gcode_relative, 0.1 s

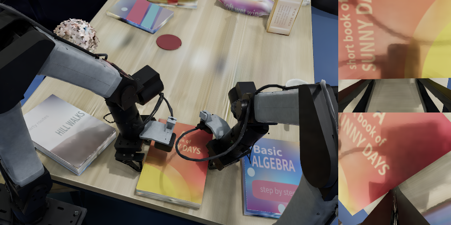R 236 -98 14, -4 33 -94, 76 -60 -24, 0. L 213 72 15, 0 -31 -95, -100 -4 1, 80. Camera -230 -61 696, 66 12 -75, 26 -96 8

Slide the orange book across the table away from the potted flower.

T1 G91 G1 X0.0 Y0.9 Z-0.2 A-0.1 B1.3 C0.1 S0.0
T2 G91 G1 X-6.3 Y-1.2 Z0.1 A0.3 B-0.3 C3.2 S78.9
